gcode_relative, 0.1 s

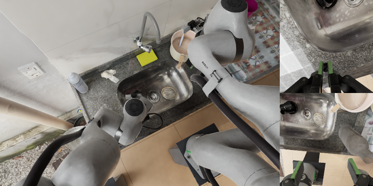R 348 -409 323, -1 0 -100, 17 -98 0, 91. L 271 -68 58, 0 0 -100, -34 -94 0, 13. Camera 124 -13 1104, 25 -13 -96, -45 -89 0

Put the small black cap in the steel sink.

T1 G91 G1 X0.0 Y0.0 Z0.0 A0.0 B0.0 C0.0 S90.8
T2 G91 G1 X1.5 Y-2.4 Z-0.2 A0.1 B0.0 C0.2 S0.4
